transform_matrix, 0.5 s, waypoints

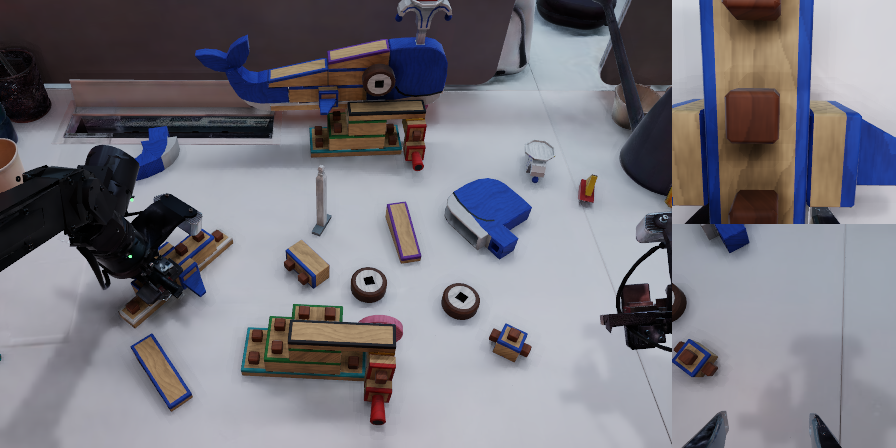R 343 -335 167, 57 5 -82, 10 -99 0, 40. L 461 246 27, 20 -17 -96, -61 -79 1, 40. Camera 6 2 707, 64 0 -77, 1 -100 1
right matrix: 0.814 0.101 0.572 0.343 0.085 -0.995 0.055 -0.335 0.575 0.004 -0.818 0.167; gripper: 0.040
left matrix: 0.768 -0.607 0.202 0.461 -0.584 -0.795 -0.167 0.246 0.262 0.010 -0.965 0.027; gripper: 0.040

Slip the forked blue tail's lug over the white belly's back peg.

right matrix: 0.814 0.100 0.572 0.343 0.085 -0.995 0.054 -0.336 0.575 0.005 -0.818 0.167; gripper: 0.039
left matrix: 0.816 -0.487 0.312 0.470 -0.466 -0.873 -0.146 0.261 0.344 -0.026 -0.939 0.085; gripper: 0.039
